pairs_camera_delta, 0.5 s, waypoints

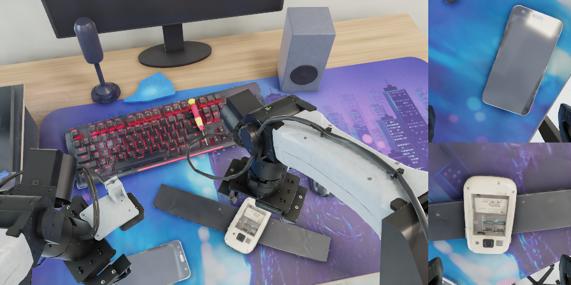R 81 114 715, 0 57 82, 91 34 -23, 89. L -175 173 652, 25 36 90, 65 63 -43, 98. Camera 751, 0 -57 -82

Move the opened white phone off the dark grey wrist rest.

R: position x=-10 y=+12 z=+14 rotation rx=-0.9 ry=+3.1 rz=+4.3 grip=-1 | L: position x=+46 y=+32 z=+32 rotation rx=+1.8 ry=+14.9 rz=+14.0
